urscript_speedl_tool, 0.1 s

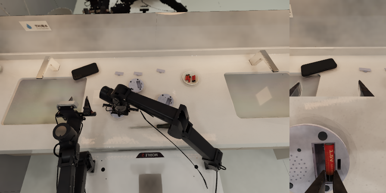R -128 776 327, -11 98 13, 99 13 -11, 9. L -298 635 330, -2 2 100, 100 -4 2, 64. Camera 826, -1 88 48, 100 1 0

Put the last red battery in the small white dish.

speedl(in_tool([-0.003, -0.006, -0.001, 0.01, -0.04, 0.03]), a=5) # right
rq_move(242) # right
speedl(in_tool([0.000, 0.000, 0.000, 0.00, 0.00, 0.00]), a=5) # left
rq_move(70) # left
